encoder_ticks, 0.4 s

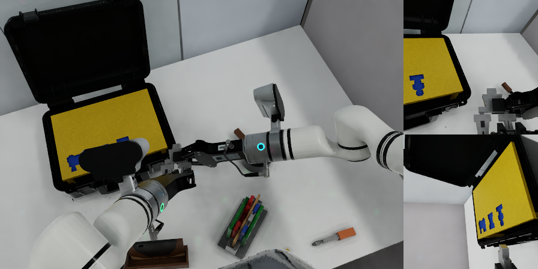R joints 27 94 -133 -44 -21 -51 140, 396 -54 182, 35 87 -35, -8 -35 -93, 8. L joints -32 -113 130 105 -16 -64 -56, 355 -46 195, 46 -48 -75, -34 -88 35, 19. Camera 90 12 841, 45 -17 -88, -35 -94 0
2351,3115,538,1552,1808,1468,3638,8,1679,759,3529,3238,1870,1315,1409,19

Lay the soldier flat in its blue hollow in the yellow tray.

2351,3115,538,1552,1810,1470,3638,0,1681,783,3564,3279,1874,1291,1360,6
